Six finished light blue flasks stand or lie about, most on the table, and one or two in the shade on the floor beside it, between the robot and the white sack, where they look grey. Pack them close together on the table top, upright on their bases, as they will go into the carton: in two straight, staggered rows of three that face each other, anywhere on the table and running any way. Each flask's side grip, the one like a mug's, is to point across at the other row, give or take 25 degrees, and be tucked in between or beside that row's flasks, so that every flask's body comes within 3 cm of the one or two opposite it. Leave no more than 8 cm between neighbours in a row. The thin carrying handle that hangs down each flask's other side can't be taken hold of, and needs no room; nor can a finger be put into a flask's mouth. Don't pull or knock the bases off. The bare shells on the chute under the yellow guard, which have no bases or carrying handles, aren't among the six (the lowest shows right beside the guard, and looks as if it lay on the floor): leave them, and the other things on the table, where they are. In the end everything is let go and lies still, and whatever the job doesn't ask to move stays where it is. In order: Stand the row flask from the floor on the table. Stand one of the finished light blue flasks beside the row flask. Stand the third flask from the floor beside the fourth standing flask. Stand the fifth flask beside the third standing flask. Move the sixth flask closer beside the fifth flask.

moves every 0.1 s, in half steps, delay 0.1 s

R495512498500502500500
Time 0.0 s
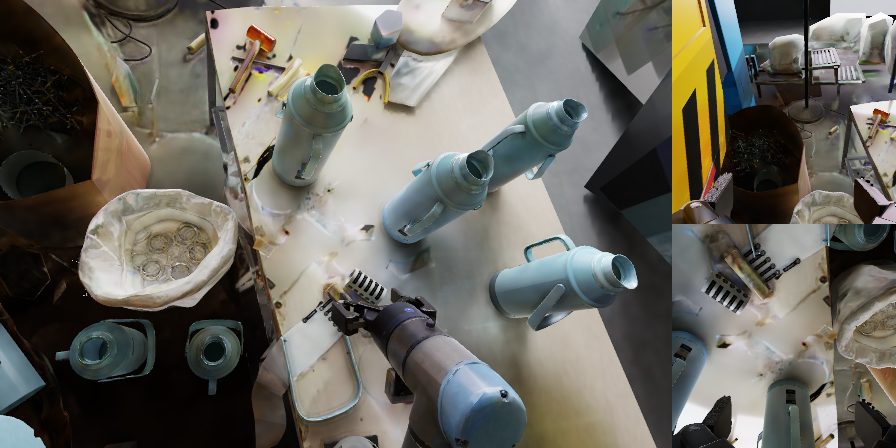C565 R558653273497588548400502491087 L442577240474555579596510525087

R489522496500504500500
R476554491498510501500
R466574489498514501500
R451610485496522502500
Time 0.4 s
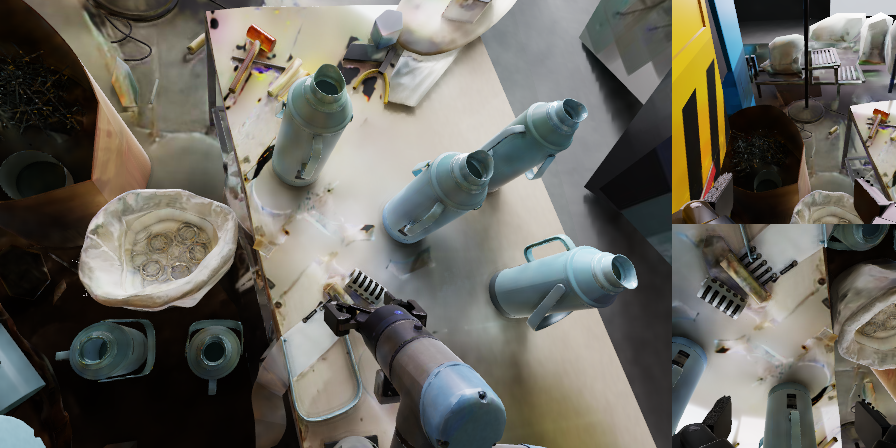C565 R555659273499588548400501494087 L442577240474555579596510525087

R443626482496526500500
R437640478496528500500
R435640479496526500500
R437640478498526501500
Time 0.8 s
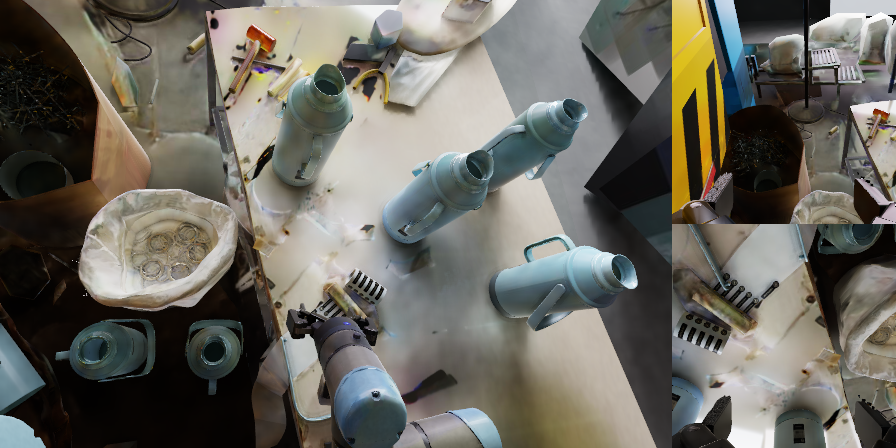C565 R545681269506589545401501510087 L442577240474555579596510525087

R435642479498528501500
R437642478498528501500
R436642481497528499500
R438640480499528498500
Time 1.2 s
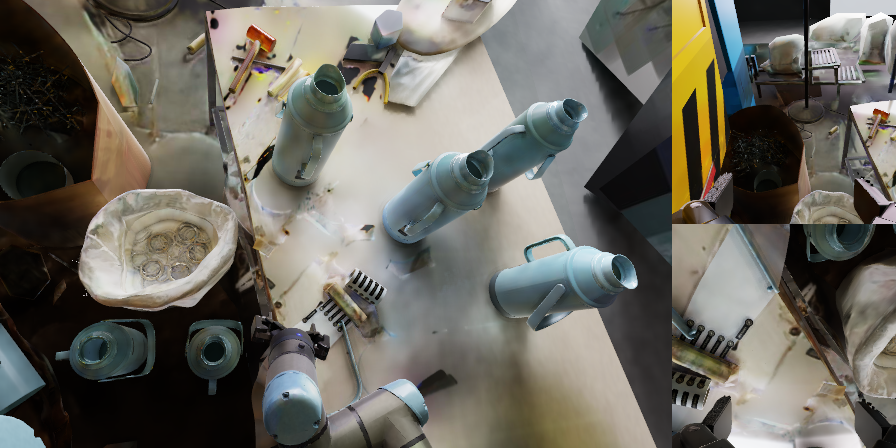C565 R535703266512589543403501525087 L442577240474555579596510525087

R436642481501528497500
R438642480502528499500
R438642480502528499500
R437642478502528499500
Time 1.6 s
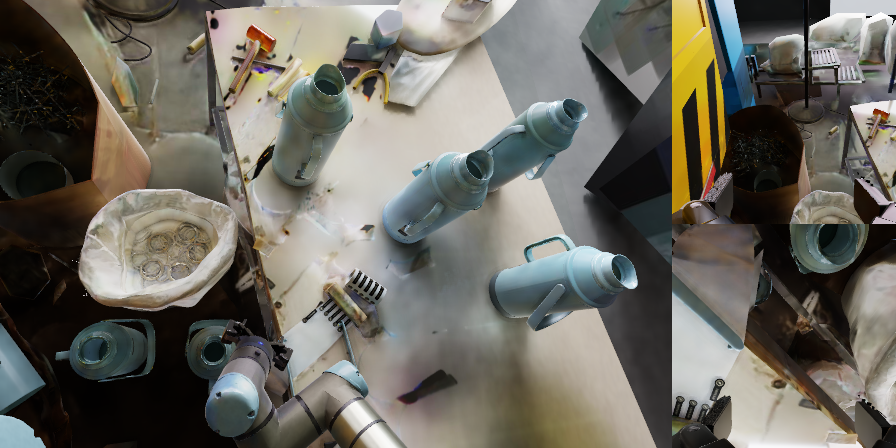C565 R522732262521589540410501544087 L442577240474555579596510525087

R435642479502528499500
R435640479502528499500
R436640477504528498500
R436638472504526498500
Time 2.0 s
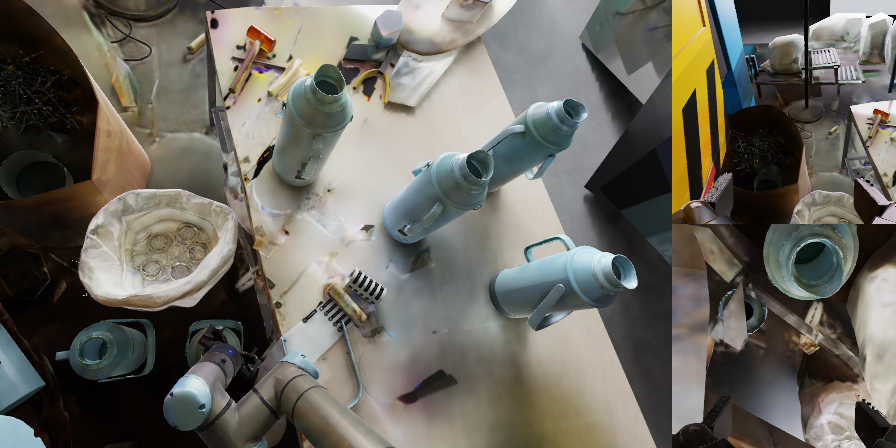C565 R511758258528589537419501559087 L442577240474555579596510525087

R437636468505526497500
R444618469504522498500
R452602472504520498500
R467568480501512497500
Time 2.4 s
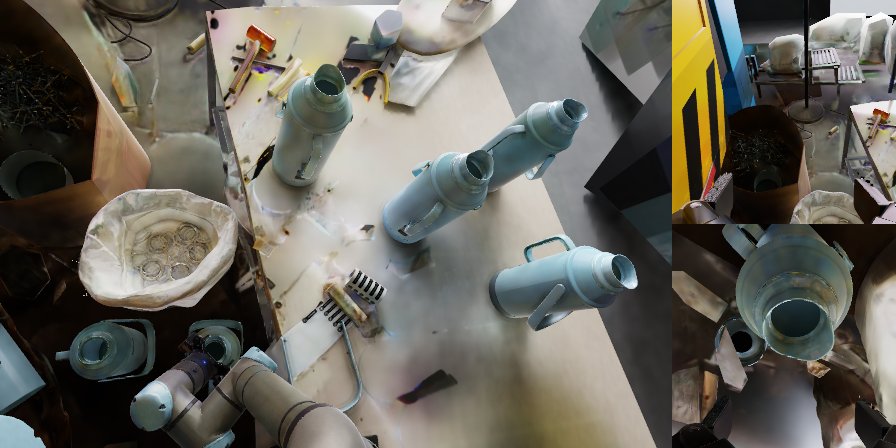C565 R500781253535587534429500571087 L442577240474555579596510525087

R476546487502510499500
R490518493
R497508497
hold
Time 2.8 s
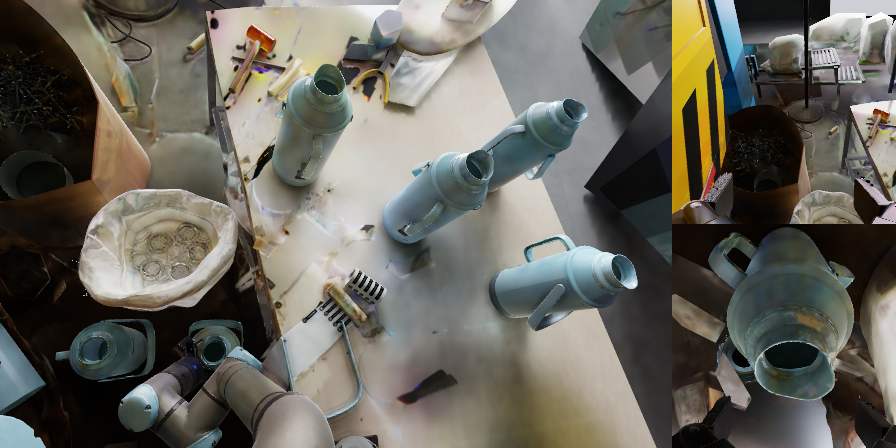C565 R496789251537587533433500575087 L442577240474555579596510525087

hold
R501510502
R502518504
R503542507
R505556511
R507564510
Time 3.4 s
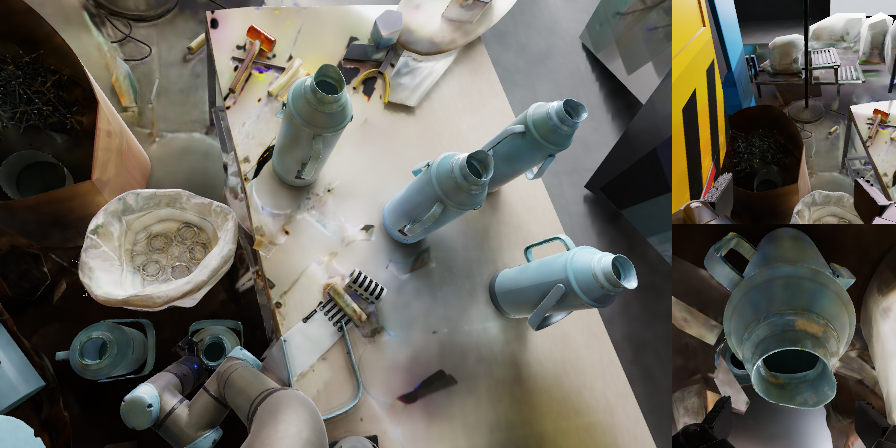C565 R496793251537587533433500575087 L442577240474555579596510525087

R508558507
R507544506
R504534505
R502516504499500498460
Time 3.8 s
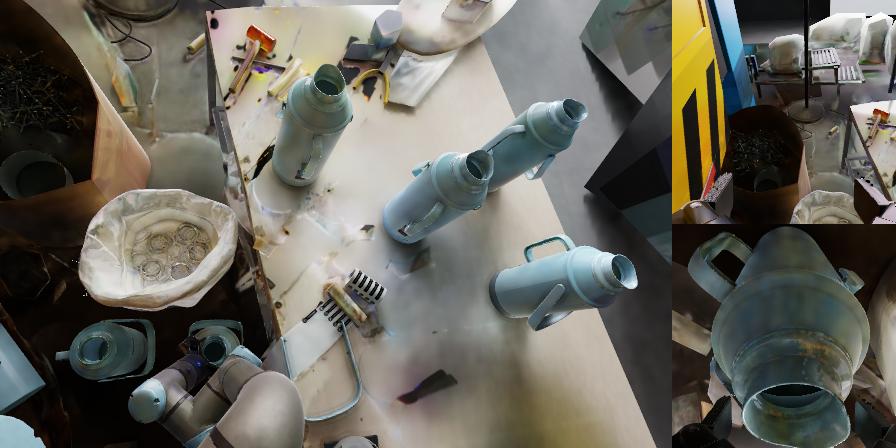C565 R497803252537587533433500575087 L442577240474555579596510525087

R501508502499500498460
R503500501501500497460
R503500501502500499460
R502492499500500500460
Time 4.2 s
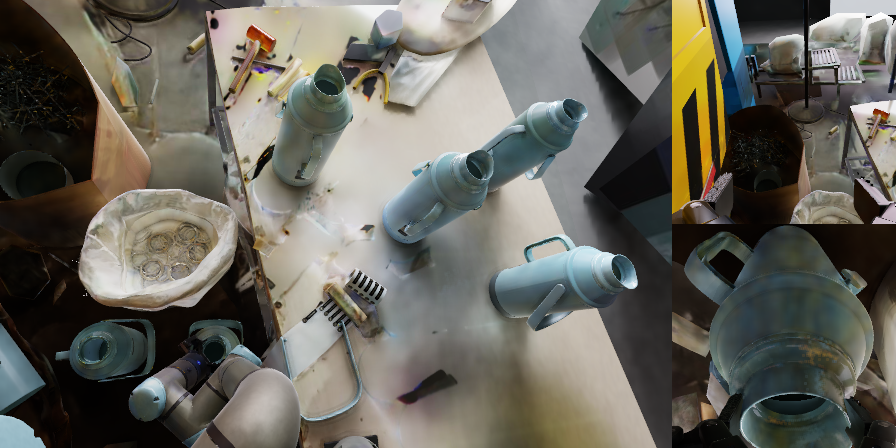C565 R497804253538587533433501575074 L442577240474555579596510525087

R501484497500500500460
R502468486
R503458477
R501462473
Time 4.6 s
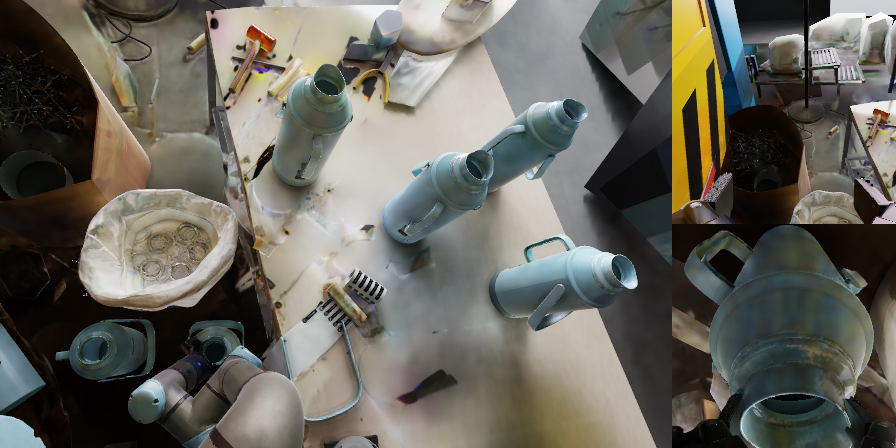C565 R498801251538586533433501575074 L442577240474555579596510525087

R499474478
R499488489
R500494496
hold
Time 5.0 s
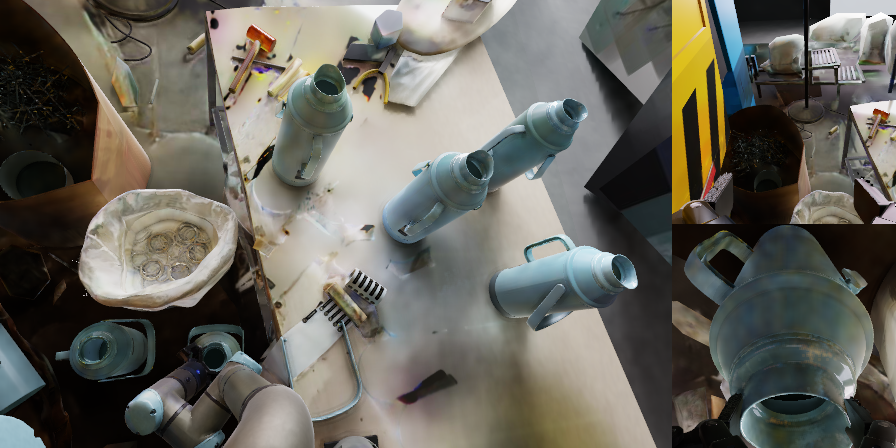C565 R498797248538586533433501575074 L442577240474555579596510525087

hold
R501486506500498500490
R503474512500496500490
R506444523500492500490
R510424531500490500490
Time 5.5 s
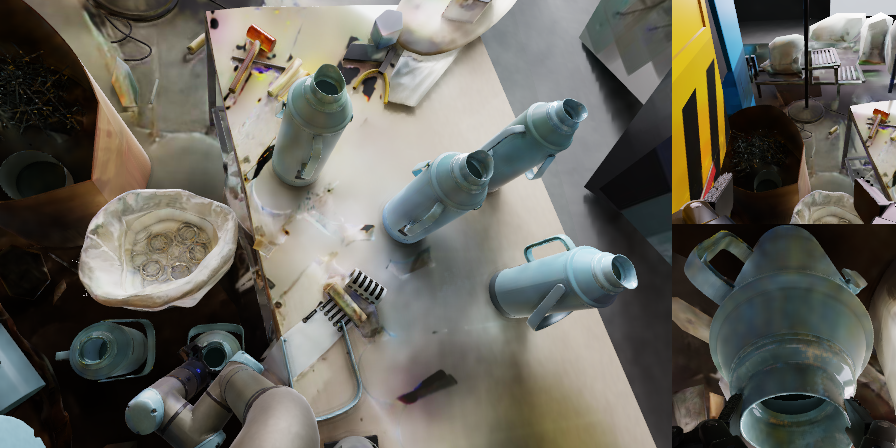C565 R498794249537586534432501573074 L442577240474555579596510525087

R511388539500484500490
R512370541500480500490
R510350537500474500490
R510348531501472502490
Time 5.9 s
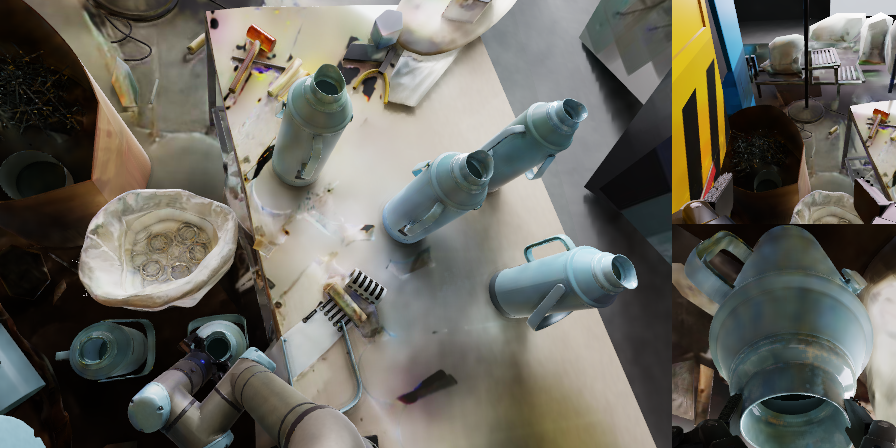C565 R500774255534587537425501566074 L442577240474555579596510525087

R507346521500470500490
R505346515500470500490
R502344508500470500490
R498342505501470502490
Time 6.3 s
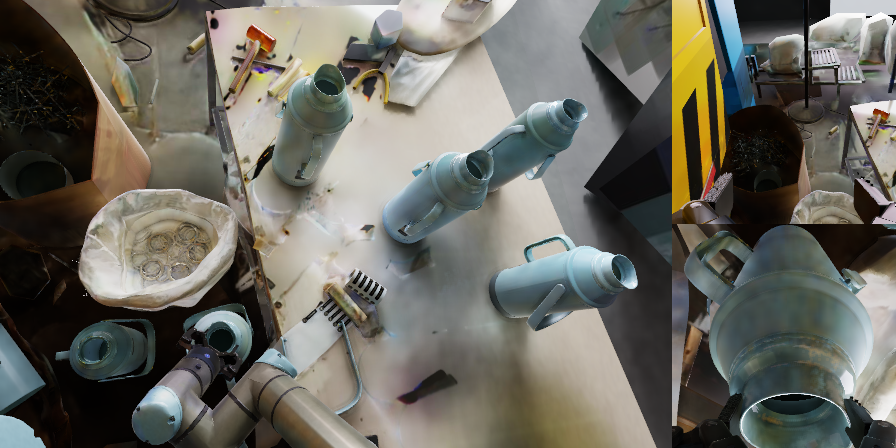C565 R501750259527587542415501553074 L442577240474555579596510525087

R496344502501470502490
R496344500500470500490
R496344500500470500490
R495342498500470500490
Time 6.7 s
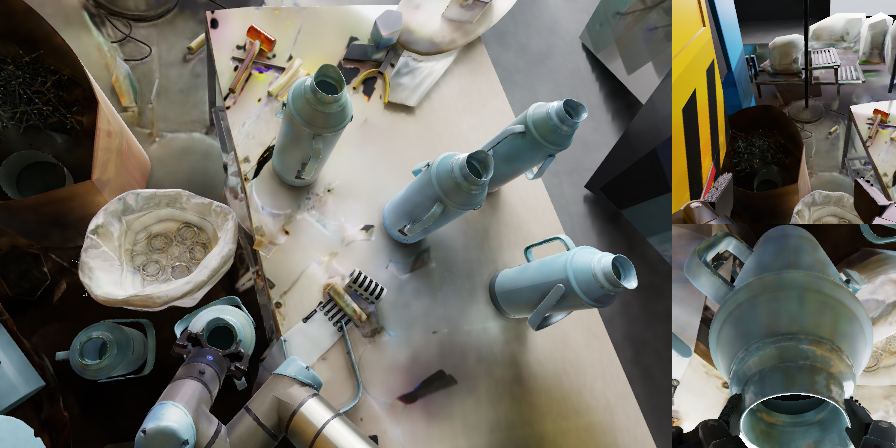C565 R501722259518587546407501536074 L442577240474555579596510525087

R496344500500470500490
R498342501500468500490
R502344508503466501490
R503344512503462501490
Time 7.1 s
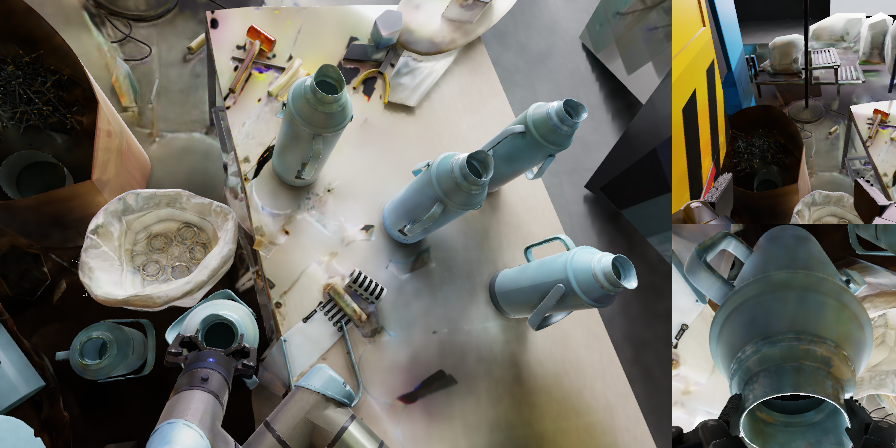C565 R500690259508587549401501514074 L442577240474555579596510525087

R511350528500458500490
R518356538500452500490
R537380560500448500490
R546400571501446502490
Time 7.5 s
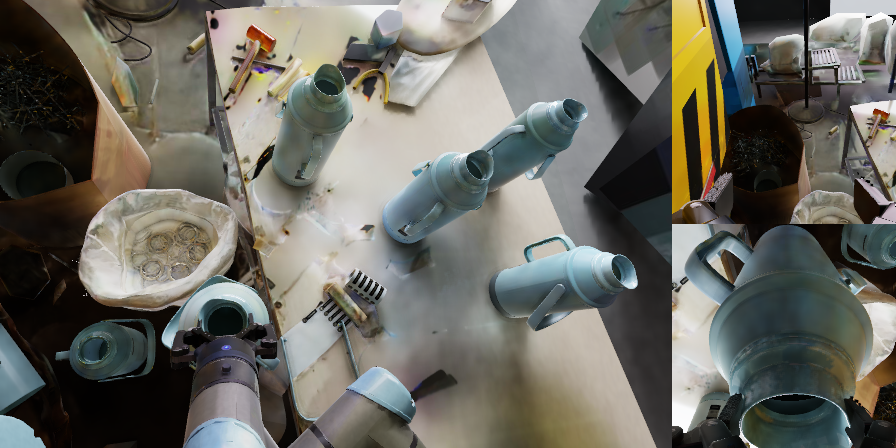C565 R503664264494587549401501487074 L442577240474555579596510525087

R568432594500446500490
R578450607500444500490
R592476618502446499490
R595486619501448502490
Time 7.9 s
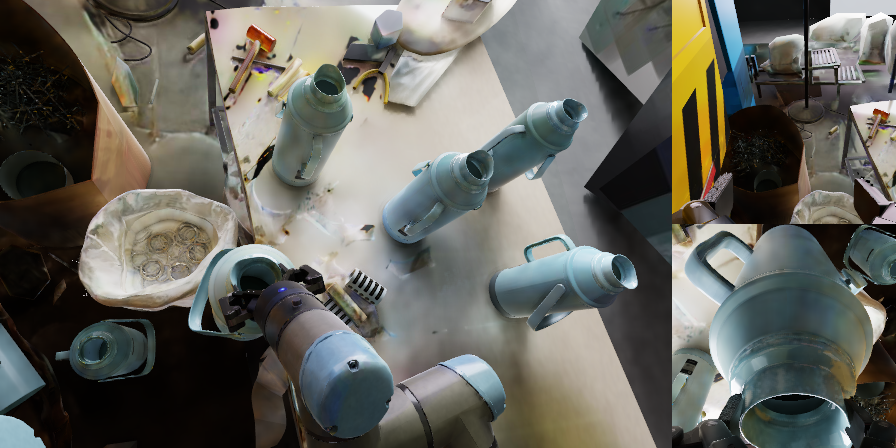C565 R515652281477587544411500454074 L442577240474555579596510525087

R596502618500452500490
R596504618500452500490
R595508621500452500490
R597508620501452502490
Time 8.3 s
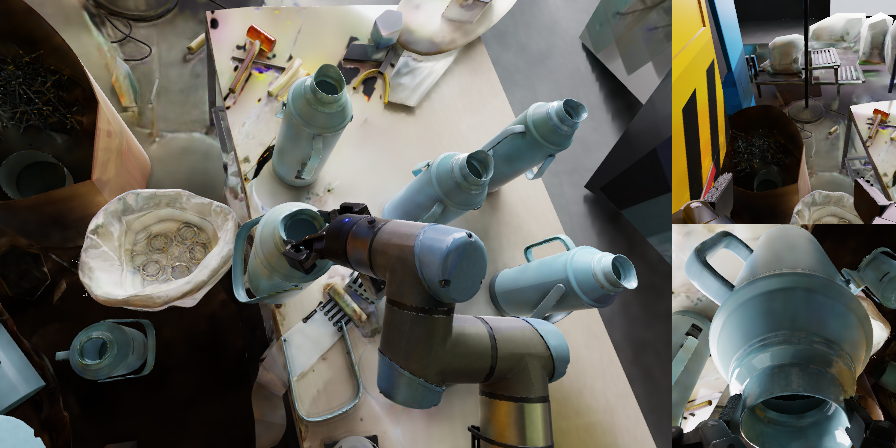C565 R532652302465587535430500429074 L442577240474555579596510525087

R602510616500450500490
R606510610500450500490
R616514599500446500490
R623516586501446502490
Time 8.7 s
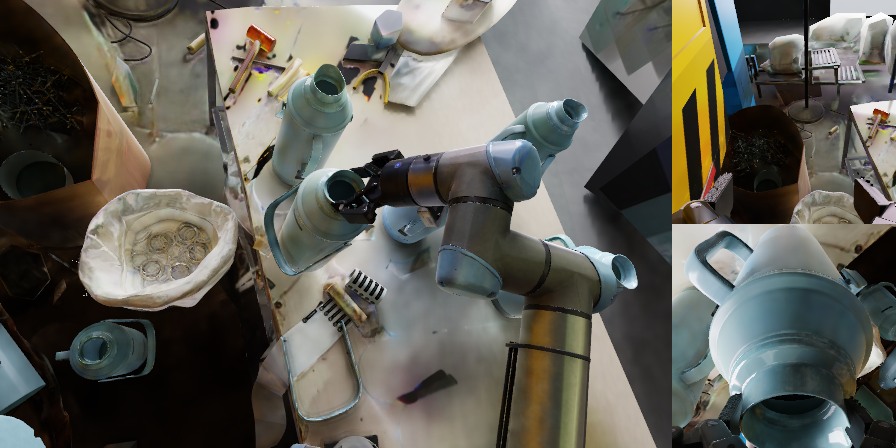C565 R551654323456587522456500410074 L442577240474555579596510525087

R634522566500444500490
R637526554500446500490
R624528535500452500490
R609530527500458500490
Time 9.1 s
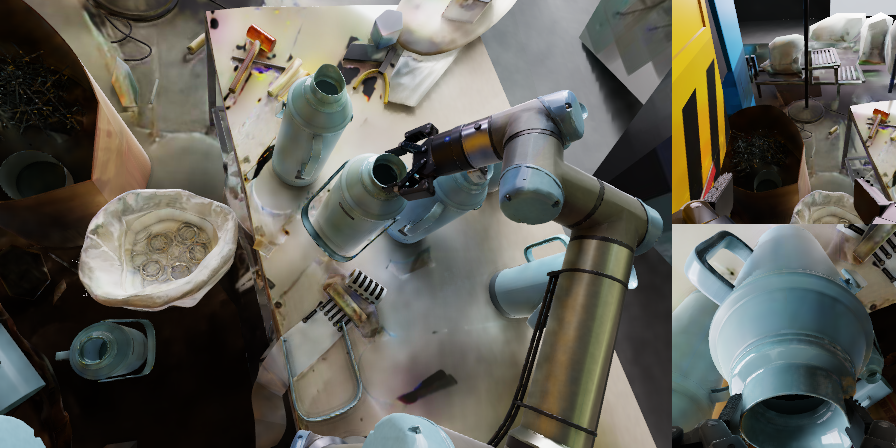C565 R574657335450587506489500401074 L442577240474555579596510525087

R576532516500470500490
R557536513500480500490
R527534505500490500490
R515530504
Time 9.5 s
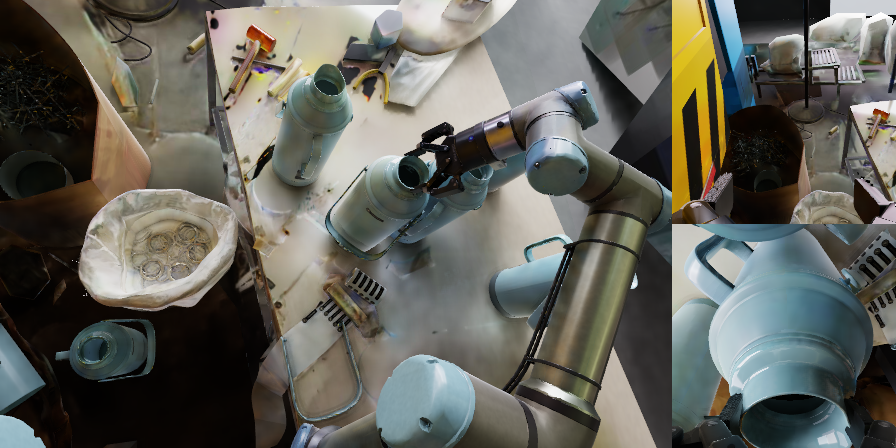C565 R588663338450587497507500400074 L442577240474555579596510525087

R503518501500498500514
R500508500500500500514
R500504500500500500514
R500504500498500501509
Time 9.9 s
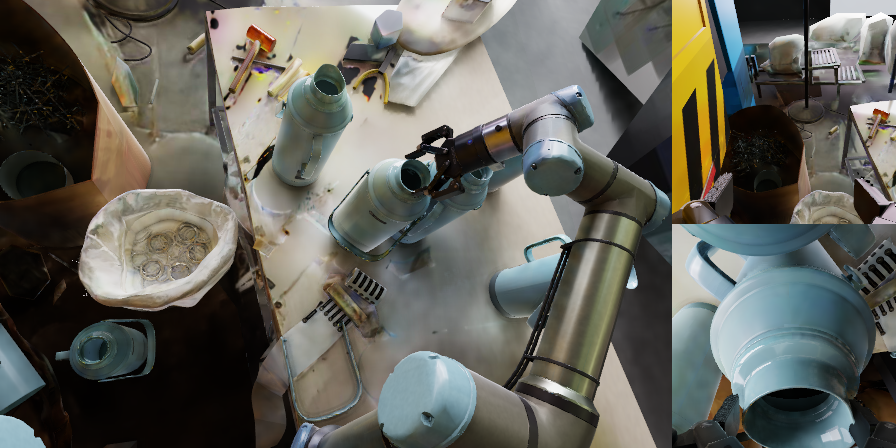C565 R589666338450587496508500400083 L442577240474555579596510525087

hold
hold
hold
hold
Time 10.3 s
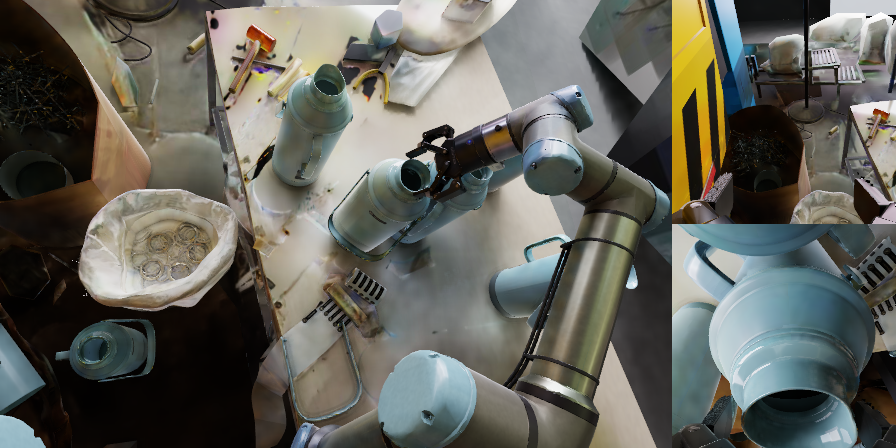C565 R589666338450587496508500400087 L442577240474555579596510525087

R500490500
R500476500
R493456508502504499500
R487446515502508499500
R462448542502520499500
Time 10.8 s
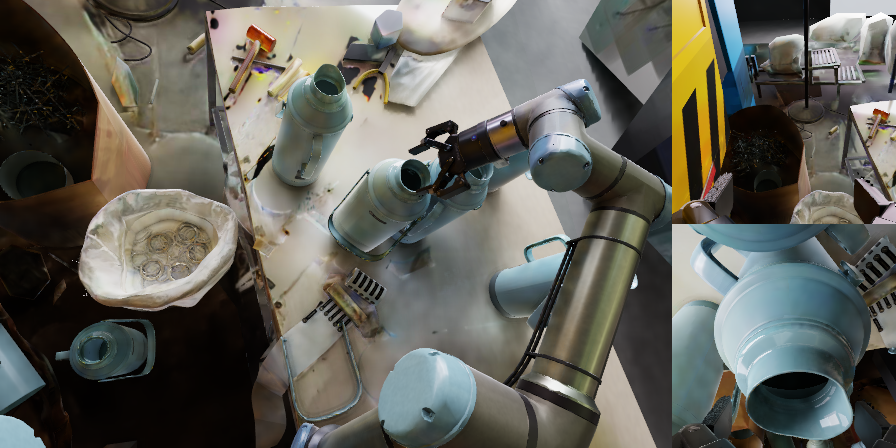C565 R588661338450587497507500400087 L442577240474555579596510525087

R444458561503528501500
R418472589503540503500
R407478600504546505500
R395482612503552507500
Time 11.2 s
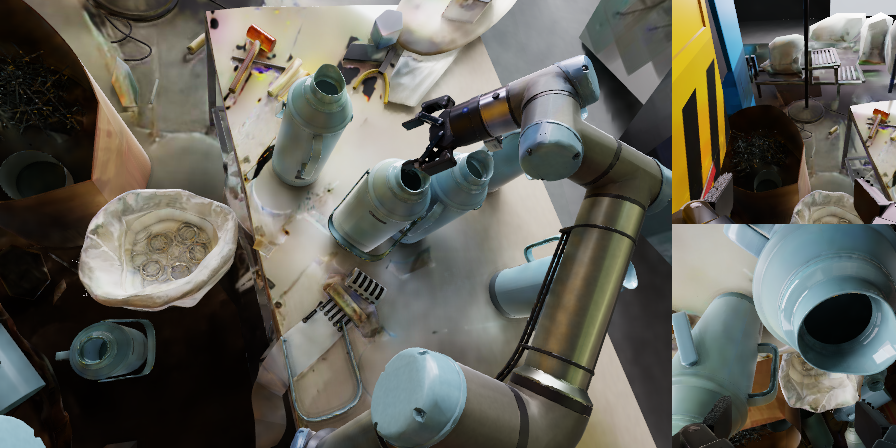C565 R580655348450587506492502400087 L442577240474555579596510525087

R395486612503552507500
R395488612503550512500
R397490611503550512500
R410488596504542514500
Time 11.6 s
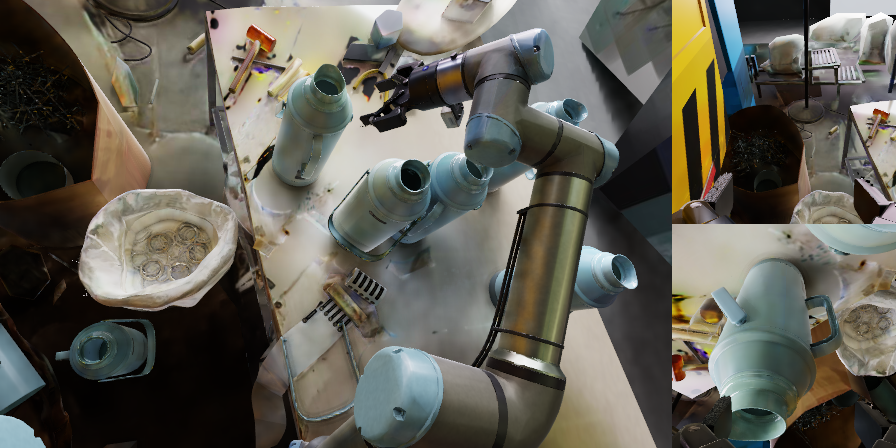C565 R559652371451583526457503410087 L442577240474555579596510525087

R423490582503536512500
R452494553502522510500
R467496537501516506500
R487498515499506503500
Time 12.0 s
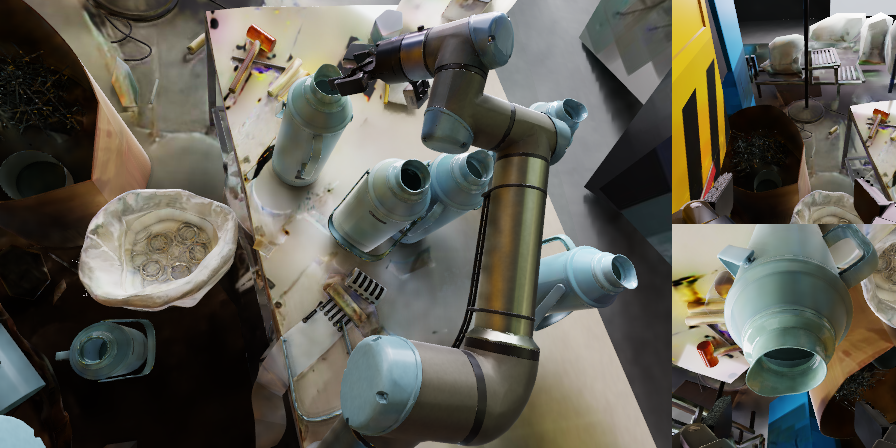C565 R547650384452579538439501421087 L442577240474555579596510525087

R491498509
hold
hold
hold
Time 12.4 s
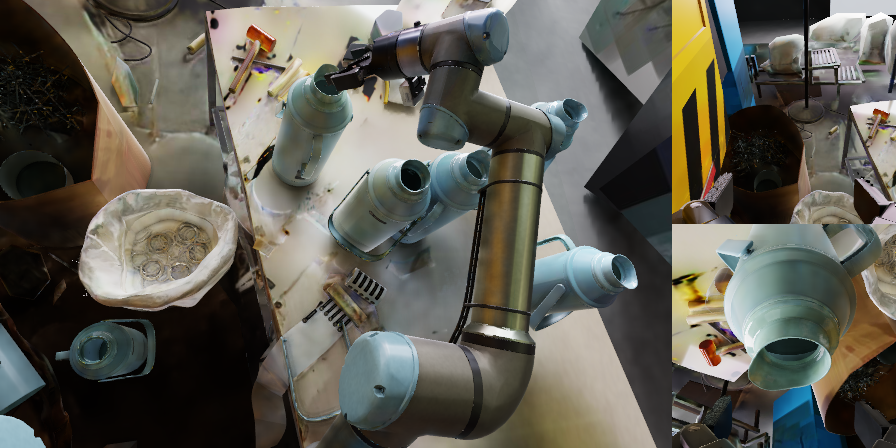C565 R546650386452579538437500422087 L442577240474555579596510525087

hold
R498508501
R496518502
R493542503
R489556505
R489560505
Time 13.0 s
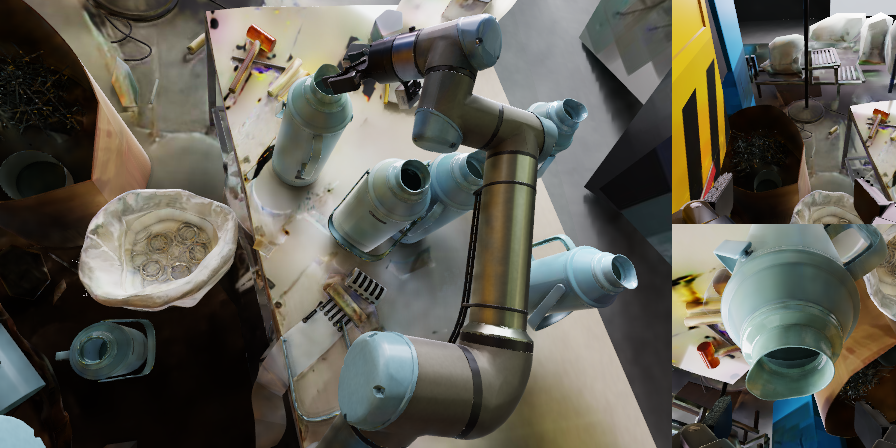C565 R545653386452579538438500422087 L442577240474555579596510525087

R490552507
R494540505
R495532504
R498518501500502500460
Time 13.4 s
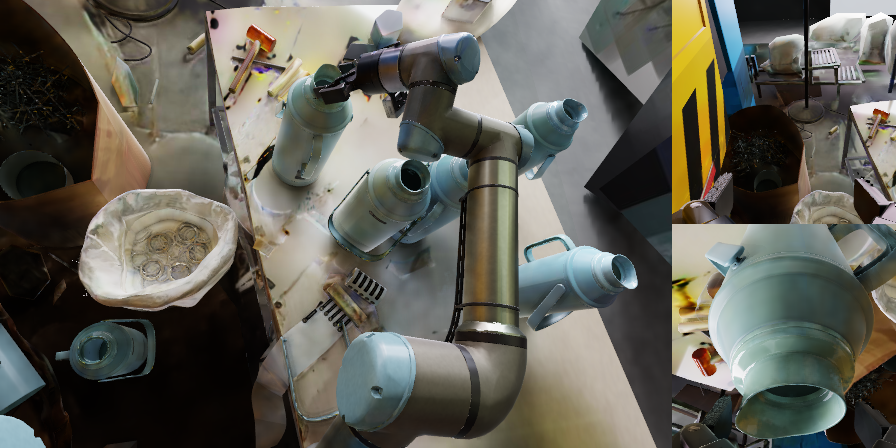C565 R543664387452579538438500422087 L442577240474555579596510525087

R498508501500502500460
R500502500500502500460
R500496500502500499460
R500490500502500499460
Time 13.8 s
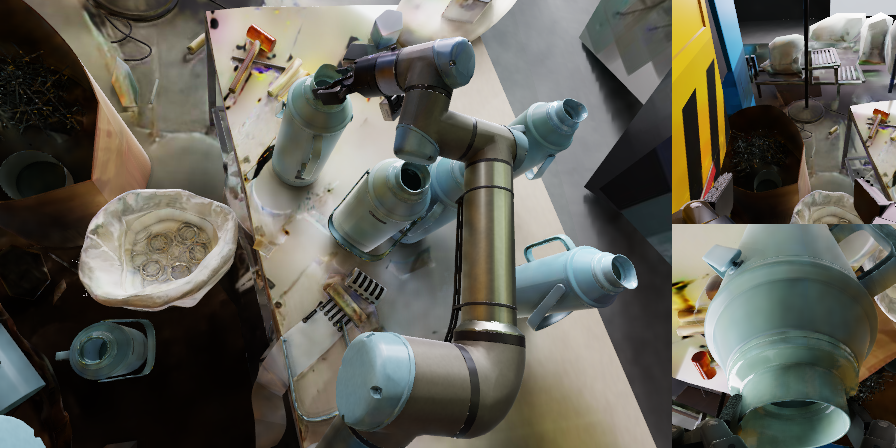C565 R543666388452579538437500422073 L442577240474555579596510525087

R499482498500500500460
R499468498
R500456500
R500462500
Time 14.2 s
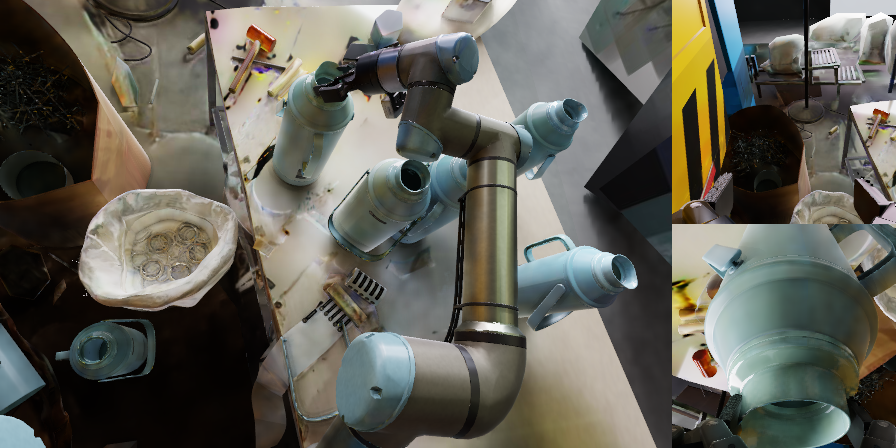C565 R543663387453579538437500422073 L442577240474555579596510525087

R500472500
R500488500
R501492502
hold
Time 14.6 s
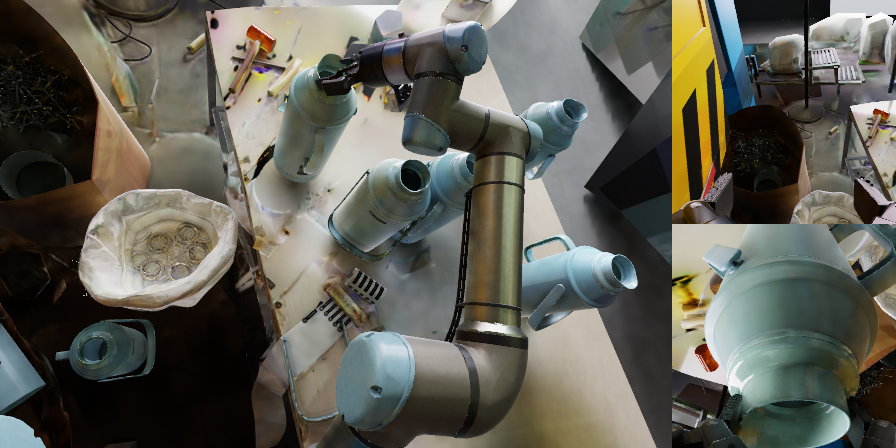C565 R543658387453579538437500422073 L442577240474555579596510525087

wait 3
R511498499503504501490
R522498499502508499490
R549498493500520500490
R572496489500528500490
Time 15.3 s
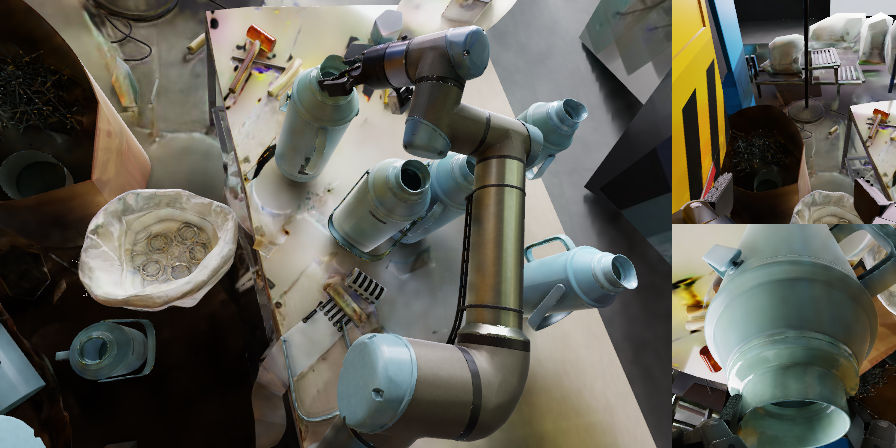C565 R545658387454579540434500425073 L442577240474555579596510525087

R607498484500542500490
R624496482500548500490
R638498480500554500490
R638502478500554500490
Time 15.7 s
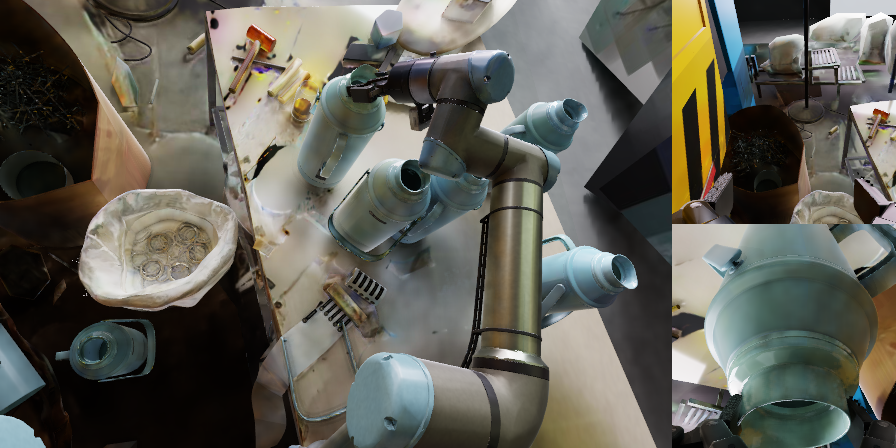C565 R561658385463579549420500440073 L442577240474555579596510525087

R617510481500546500490
R599512485500538500490
R562524491500524500490
R541530492500516500490
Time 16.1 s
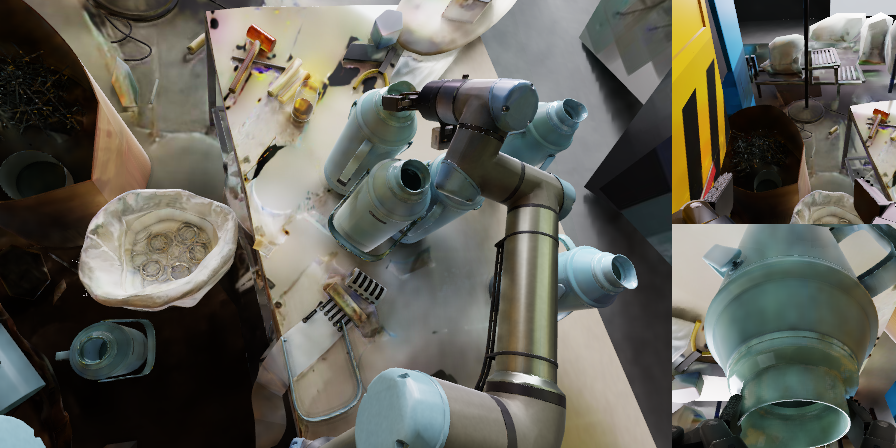C565 R584660382480579558405499468073 L442577240474555579596510525087

R514532496500506500490
R507524497
R502512499501500497514
R501506497499500498514
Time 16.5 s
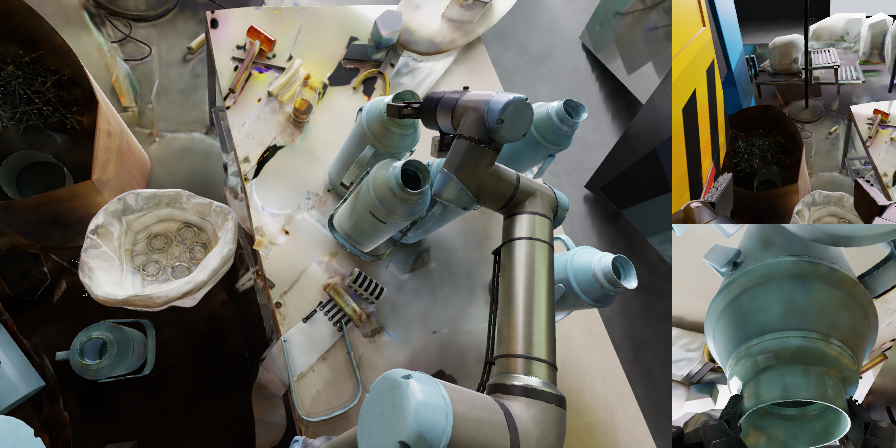C565 R588665382483579559404499473073 L442577240474555579596510525087

R502500499500500500514
R497500499500500500510
hold
hold
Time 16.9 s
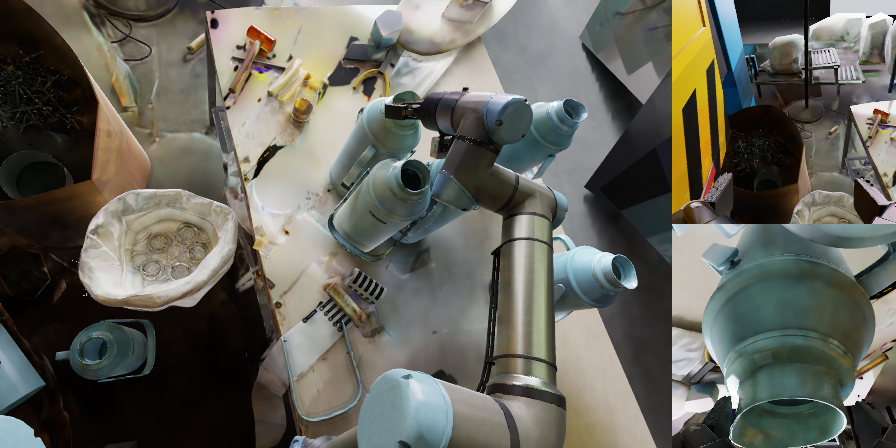C565 R588666382483579559404500473087 L442577240474555579596510525087

hold
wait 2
R499488498
R499476498
R488458488
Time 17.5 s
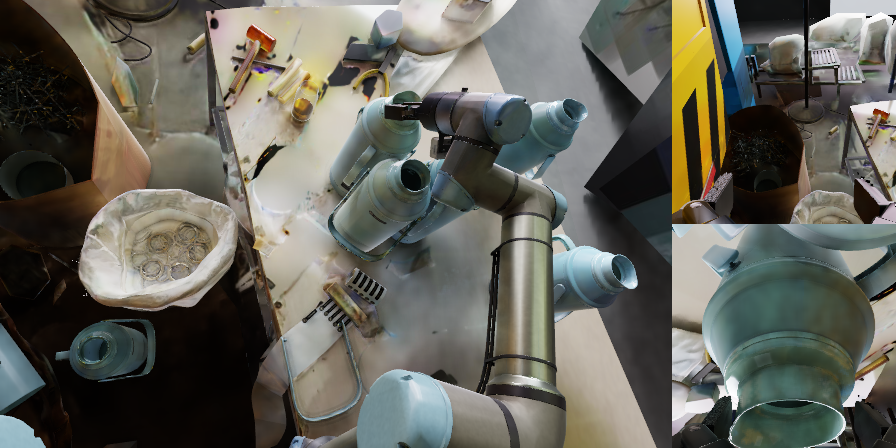C565 R588665381484579559404500473087 L442577240474555579596510525087

R477450478500496500500
R445452448498492501500
R427460428498488501500
R401472405498486501500
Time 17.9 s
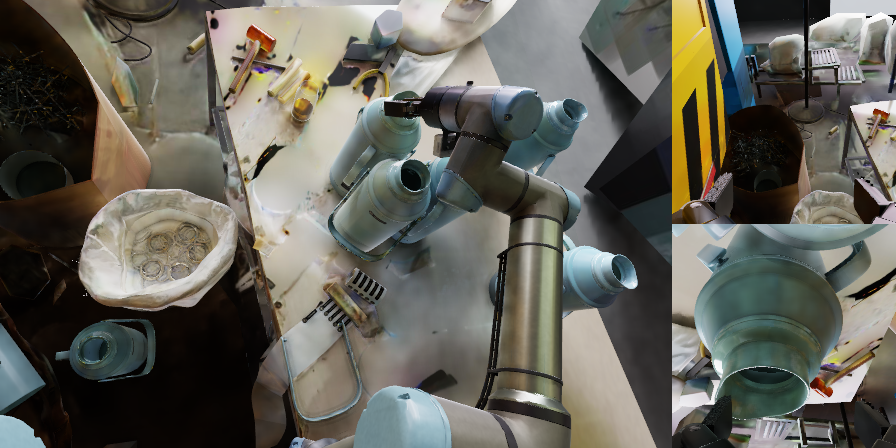C565 R584658378482579558404500471087 L442577240474555579596510525087

R395478396498484501500
R386490392498482501500
R386496392499482503500
R385508394499482503500
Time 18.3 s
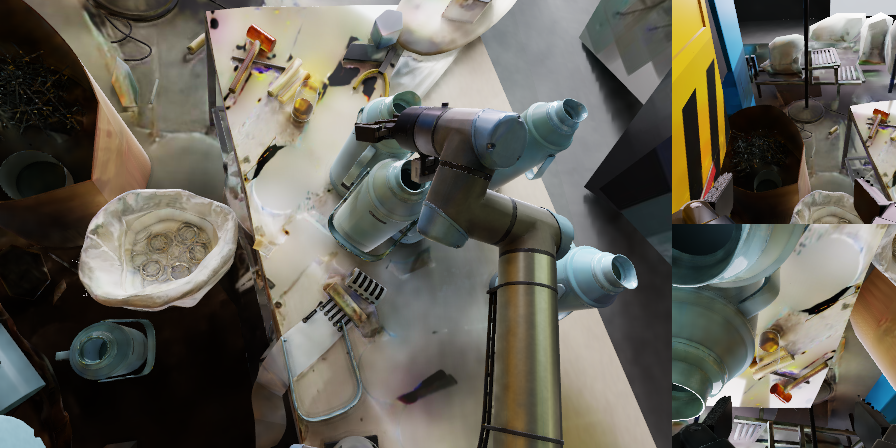C565 R563654357475580555408498461087 L442577240474555579596510525087

R385512394499484503500
R386524396499484503500
R387532398499484503500
R389544402501482502500
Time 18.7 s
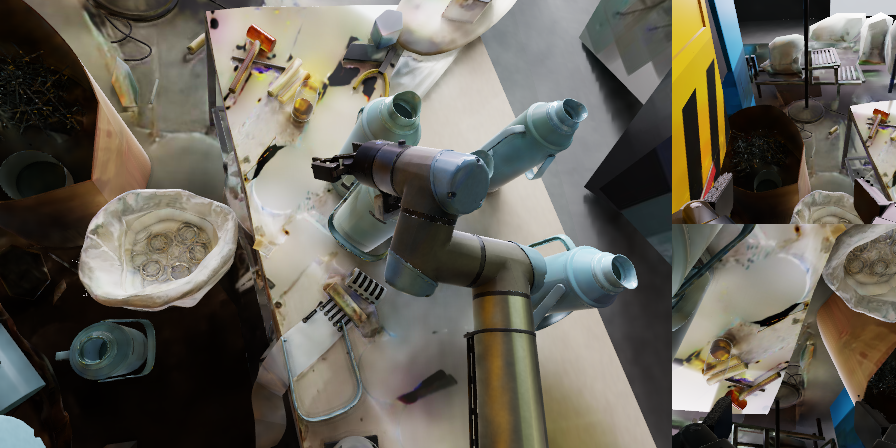C565 R542657338468580551413496451087 L442577240474555579596510525087

R389552403501482502500
R393566411501484502500
R394574414499484503500
R399588419501484502500
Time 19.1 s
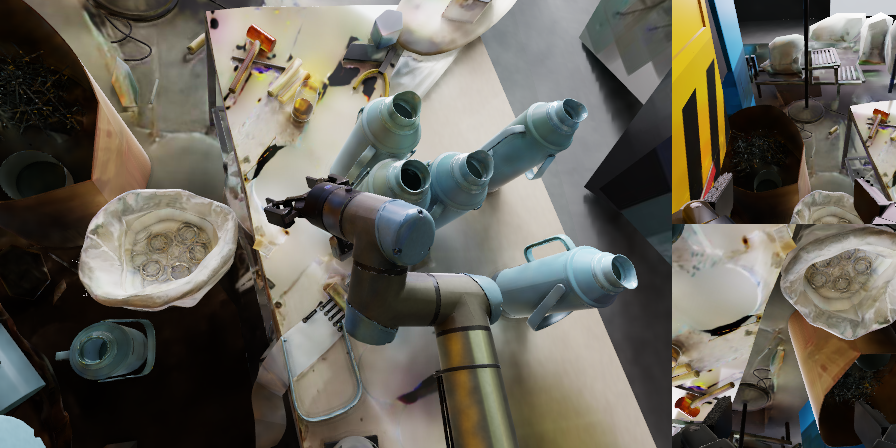C565 R524665322462579548418495443087 L442577240474555579596510525087

R402592422502484504500
R405598427502486504500
R406600429502486504500
R406606431501486502500
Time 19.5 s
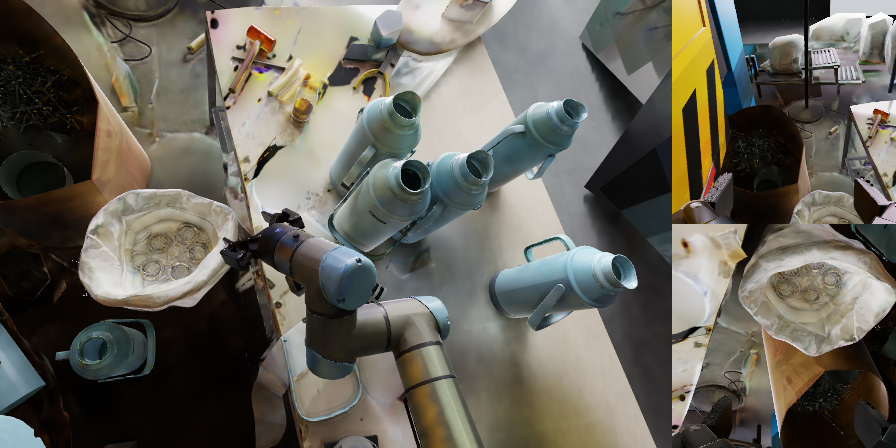C565 R504684306456578544425494435087 L442577240474555579596510525087

R408608430501486502500
R411608431501488502500
R411610431502488504500
R412610428502488504500
